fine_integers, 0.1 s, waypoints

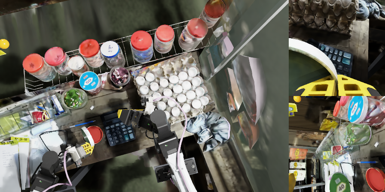R 345 -156 257, 56 73 -40, -11 -41 -91, 94. L 234 36 187, 19 -89 -41, -95 -27 16, 1. Camera 350 -231 1235, 4 -1 -100, -24 -97 0
34543,-15619,25743,-19587,4871,-5279,9353,23414,3582,18724,17808,-12054,9988,144

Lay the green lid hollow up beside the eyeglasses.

32703,-19165,23737,-23540,5147,-6076,9440,20876,7319,13644,21257,-13911,7364,36
